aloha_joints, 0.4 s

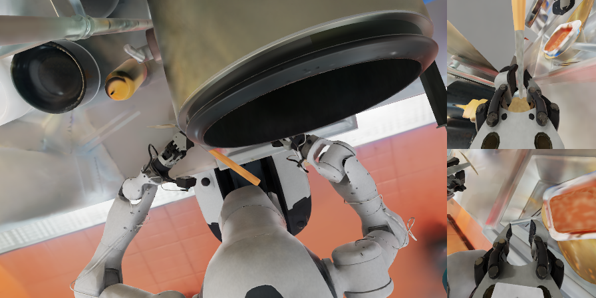R joints -110 -57 89 -130 -37 -7 53, 307 -132 84, 47 63 -61, 48 -77 -42, 36. L joints 68 -32 -28 -99 102 23 34, 352 101 131, 48 -88 5, -44 -29 -85, 10. Camera 636 -83 1059, -35 10 -93, -30 -95 1
[1.181, -0.557, -0.481, -1.726, 1.781, 0.397, 0.596, 0.08, -1.921, -0.995, 1.560, -2.272, -0.638, -0.116, 0.924, 0.30]

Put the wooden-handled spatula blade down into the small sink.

[1.146, -0.596, -0.478, -1.688, 1.824, 0.396, 0.635, 0.00, -1.937, -1.011, 1.581, -2.284, -0.582, -0.110, 0.931, 0.31]
